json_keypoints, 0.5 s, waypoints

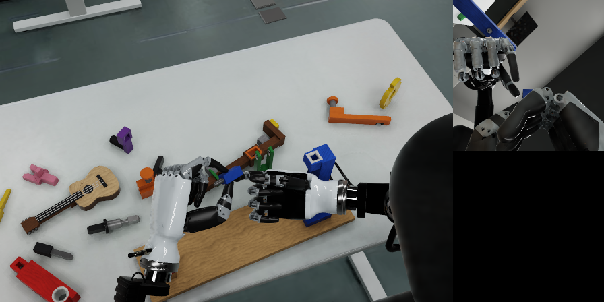R 366 41 220, 27 67 69, 56 47 -68, 33, tips -46 122 179, -51 177 197, -52 124 145, -72 130 134, -91 136 124. L 364 69 241, 11 -98 18, 72 21 67, 13, tips 52 117 185, 55 168 195, 55 125 144, 76 130 135, 96 133 126. Camera -14 172 858, 56 -15 -82, -26 -97 0
{"right": {"points": [333.3, -38.8, 136.9, 351.3, 28.5, 238.1, 381.1, 53.5, 202.3], "thumb": [-46.2, 121.7, 179.0], "index": [-51.0, 176.5, 196.6], "middle": [-52.4, 124.5, 144.9], "ring": [-71.6, 130.1, 133.8], "little": [-90.9, 136.1, 123.7]}, "left": {"points": [349.9, 186.2, 218.4, 375.7, 72.5, 251.7, 351.7, 65.5, 229.5], "thumb": [51.6, 116.6, 185.0], "index": [54.9, 167.8, 195.4], "middle": [55.0, 125.0, 144.0], "ring": [75.9, 129.7, 135.3], "little": [96.2, 133.3, 126.4]}}

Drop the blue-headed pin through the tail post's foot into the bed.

{"right": {"points": [339.8, -21.6, 153.7, 355.4, 44.3, 256.9, 389.2, 70.9, 218.7], "thumb": [-46.2, 122.5, 178.7], "index": [-51.1, 175.9, 196.6]}, "left": {"points": [350.0, 186.2, 218.4, 371.0, 71.2, 247.2, 356.6, 67.0, 233.8], "index": [54.9, 167.6, 195.4]}}
